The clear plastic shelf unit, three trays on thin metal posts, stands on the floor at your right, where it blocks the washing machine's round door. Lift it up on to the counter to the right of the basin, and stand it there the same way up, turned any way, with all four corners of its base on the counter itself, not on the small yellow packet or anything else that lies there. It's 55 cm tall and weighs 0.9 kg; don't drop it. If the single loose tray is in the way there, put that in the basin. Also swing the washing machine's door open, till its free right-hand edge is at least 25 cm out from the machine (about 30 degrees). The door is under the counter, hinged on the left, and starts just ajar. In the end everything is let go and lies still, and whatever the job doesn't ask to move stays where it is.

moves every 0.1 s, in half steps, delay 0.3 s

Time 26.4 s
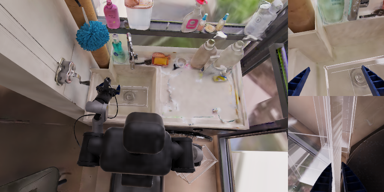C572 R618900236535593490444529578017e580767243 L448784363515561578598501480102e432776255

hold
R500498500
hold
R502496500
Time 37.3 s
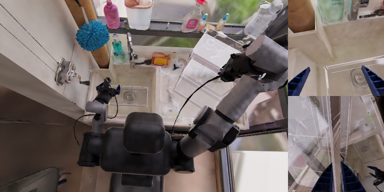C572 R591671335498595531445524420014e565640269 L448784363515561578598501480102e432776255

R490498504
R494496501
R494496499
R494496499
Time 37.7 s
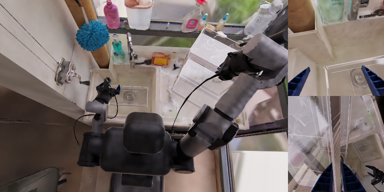C572 R589672337496595530447523419014e565640271 L448784363515561578598501480102e432776255

R494498499
R496496499
R498498500
hold
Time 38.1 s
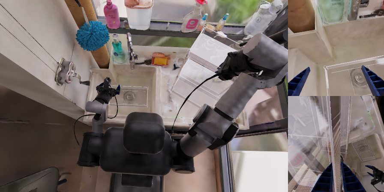C572 R589672337496595530447523418014e565640271 L448784363515561578598501480102e432776255

hold
hold
R501504504
R501510506498500500490
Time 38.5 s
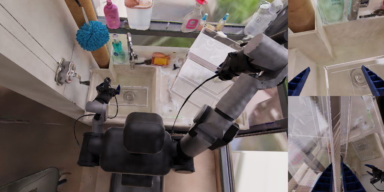C572 R589671337495595530447523418014e565640271 L448784363515561578598501480102e432776255

R503510506
R503512508496500499490
R503512508
R503512506
R503512508496500501490
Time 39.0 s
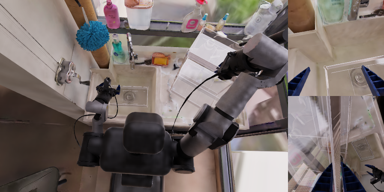C572 R589673338495595530447523418014e566641272 L448784363515561578598501480102e432776255

R503514508e512508512
R505514507
R502510502
R498510500
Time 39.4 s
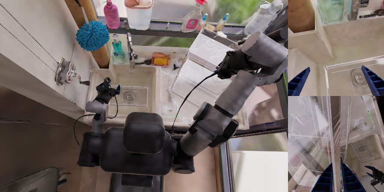C572 R589675339495596528448521417014e566641273 L448784363515561578598501480102e432776255

R500510498
R502510498
R504514497
R500500500500500500490
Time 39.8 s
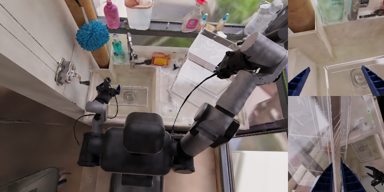C572 R589677340494596528448521417014e566641273 L448784363515561578598501480102e432776255

R500500500
hold
hold
hold
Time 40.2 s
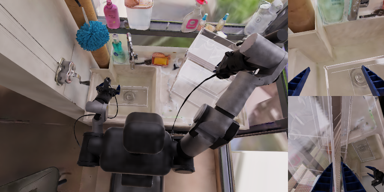C572 R589677340494596529448522417014e566641272 L448784363515561578598501480102e432776255

hold
R502502502502500498514
R503500504504500497508
R502500500502500498519
R504500499502502498513
R504500499502502498528
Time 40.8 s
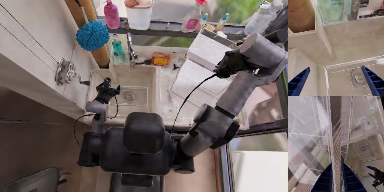C572 R589677341495595531448524418020e566641271 L448784363515561578598501480102e432776255

R504500499502500498521
R504502501502500498532
R504502501502500498523
R502494498502502498518
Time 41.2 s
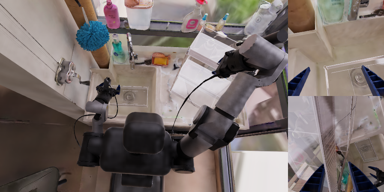C572 R590676342496594533449527418049e565640270 L448784363515561578598501480102e432776255

R501484496504502497508
R500462490509504494524
R500444486515508494521
R508454472514510498512
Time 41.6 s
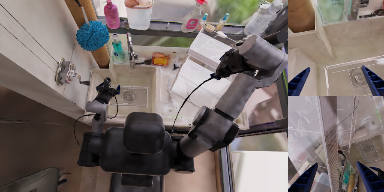C572 R590674343498594535449529419080e564639269 L448784363515561578598501480102e432776255

R516478463506508501500
R521492464502508502500
R516494473503506504500
R515498477
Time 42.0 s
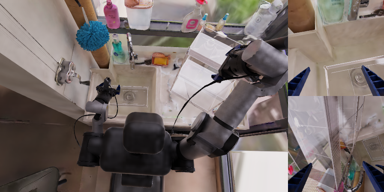C572 R590665339502590544446538424102e562637263 L448784363515561578598501480102e432776255

R513502480500504502500
R511504482
R510504484500504502500
R510504484
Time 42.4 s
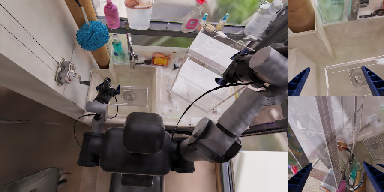C572 R593664334502589545443538427102e563636258 L448784363515561578598501480102e432776255

R511504482500504502500
R508504487
R505506491
R503506495
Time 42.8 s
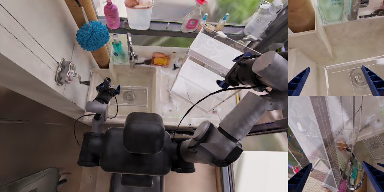C572 R595663332502589546442538429102e563636255 L448784363515561578598501480102e432776255

R504504497
R504504497
R504506497
R504506497
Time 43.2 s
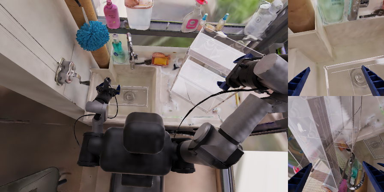C572 R595663331502588547441538429102e563636254 L448784363515561578598501480102e432776255

hold
hold
hold
R505500493500502502500
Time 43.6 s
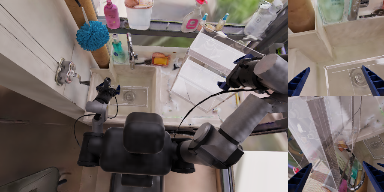C572 R595664330502589546441538429102e563636254 L448784363515561578598501480102e432776255

R508500489501504504500
R521500468501510508500
R531500453500516510500
R540502443502518512500
R542502443502520512500
R543504442502520512500
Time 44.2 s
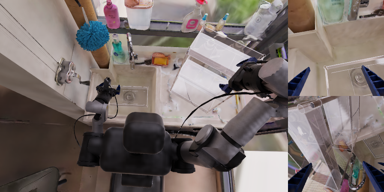C572 R599664326501589546436536432102e564636251 L448784363515561578598501480102e432776255

R542510445500520512500
R544514444500522512500
R544516444500522512500
R542522447500522512500e502502489
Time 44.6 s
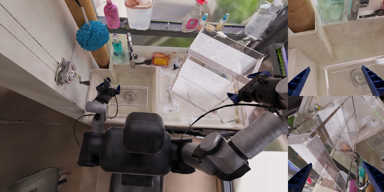C572 R607665315501589547424531442102e567636245 L448784363515561578598501480102e432776255

R543528451498522511500e499500494
R547530450495524509500
R543534455498522511500
R541540455498522511500
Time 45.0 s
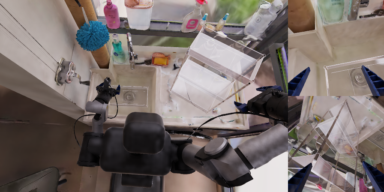C572 R616669304500589546414524455102e569637241 L448784363515561578598501480102e432776255

R540542457496522511500e503500506
R538544460495522509500e500498512
R542550457495526509500
R536548460495524509500
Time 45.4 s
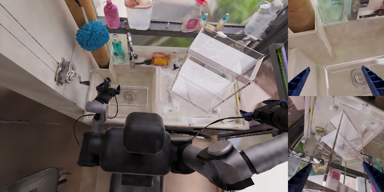C572 R625676295501590544407517468102e571638239 L448784363515561578598501480102e432776255

R535550464495522509500
R533554464497522509500e509500517
R531556465498524511500e507500521
R530560461496526511500
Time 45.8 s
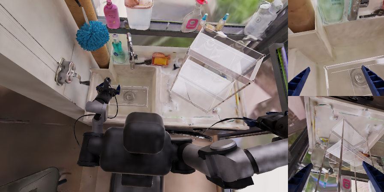C572 R634686286503591541402511484102e572638240 L448784363515561578598501480102e432776255

R527560467498524511500
R526560470497524509500
R524562470497524509500e513504518
R520564473500524510500e515504520
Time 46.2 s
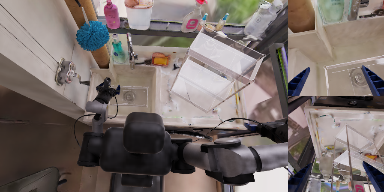C572 R640697279504592538400504500102e574638242 L448784363515561578598501480102e432776255

R521566468498524511500
R518566471497524509500
R516566475499526508500
R512566476500526510500
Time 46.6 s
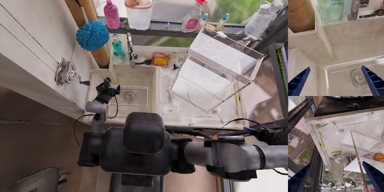C572 R645710273505593537402498517102e577639244 L448784363515561578598501480102e432776255

R510568476500524510500
R511568478499524508500
R509570478501524508500
R507570481501524508500
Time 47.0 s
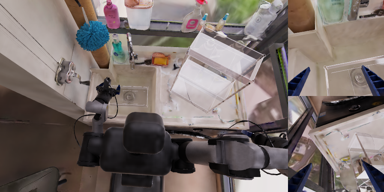C572 R649723268506593535406493535102e581641244 L448784363515561578598501480102e432776255

R505570483501526508500
R506570485501524508500
R503572483499524508500
R502572486499526508500
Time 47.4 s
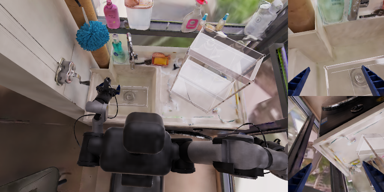C572 R652737264508594534414489550102e586644245 L448784363515561578598501480102e432776255

R502572486501524508500
R500572486501524508500
R498572490501526506500
R497572492501524506500
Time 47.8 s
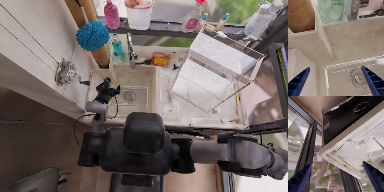C572 R653752261510594533425485565102e592647244 L448784363515561578598501480102e432776255

R495572495501524508500
R497572494501526508500e535534507
R495572495501524506500e535536507
R493576493499524506500
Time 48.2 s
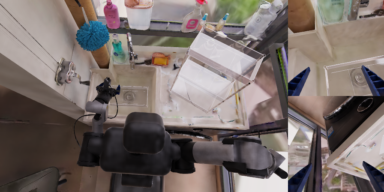C572 R654767258512594531439482577102e598652244 L448784363515561578598501480102e432776255

R491574497501524508500
R492574499503524508500
R490574502501524506500
R488572504501526506500
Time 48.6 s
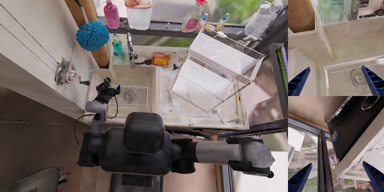C572 R654781257514595529455480587102e605659244 L448784363515561578598501480102e432776255

R487572506503526506500e530548513
R487572506501524506500e529552520
R484574503499524508500
R487572508501526506500
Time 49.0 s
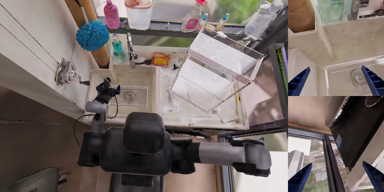C572 R653796257516595527473478594102e611668243 L448784363515561578598501480102e432776255

R484570513503526506500
R482570513503526506500
R484572513501526506500
R480572515501526508500
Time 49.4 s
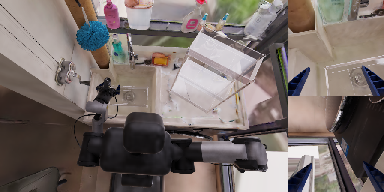C572 R650811257517595525492476597102e616679245 L448784363515561578598501480102e432776255

R481570521503526506500
R481568519503526506500
R481562521503522506500
R491540518502514502500
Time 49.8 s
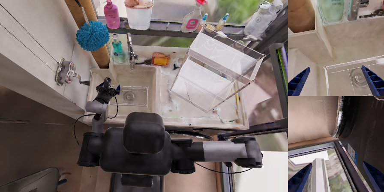C572 R647825259518596521513476596102e620691247 L448784363515561578598501480102e432776255

R492532513502512502500
R493532509502514502500e501530496
R491530509502512502500e501528496
R495524505500510502500
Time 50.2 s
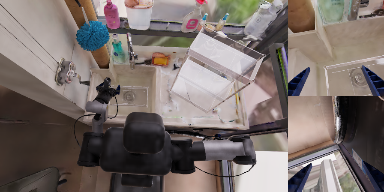C572 R644836261518596520527476593102e621701249 L448784363515561578598501480102e432776255

R497518505500508502500
R497516507502506502500
R497514507502506502500
R497514507500506500500
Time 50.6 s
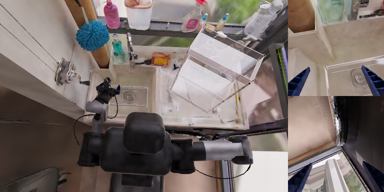C572 R643842262518596519535476591102e621706250 L448784363515561578598501480102e432776255

R497514507500506500500
R497512509502506502500
R501506504
hold
